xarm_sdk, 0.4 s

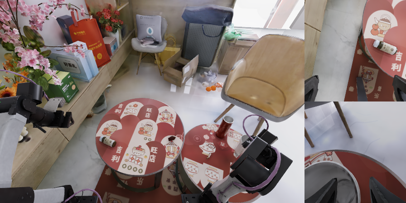R 245 -649 92, 40 -65 -65, -86 -51 -2, 40. L 274 349 291, 42 -2 -91, -3 -100 1, 90. Camera -98 -53 813, 69 -2 -72, -2 -100 1
right.set_servo_cartesian([244.9, -648.6, 91.9, -177.9, -49.3, -61.1])
right.set_gripper_position(378)
left.set_servo_cartesian([273.5, 348.5, 290.9, 179.5, -24.7, -1.3])
left.set_gripper_position(850)

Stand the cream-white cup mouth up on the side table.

right.set_servo_cartesian([241.8, -644.7, 81.8, -178.4, -47.1, -60.7])
left.set_servo_cartesian([273.6, 348.5, 291.0, 179.5, -24.8, -1.3])
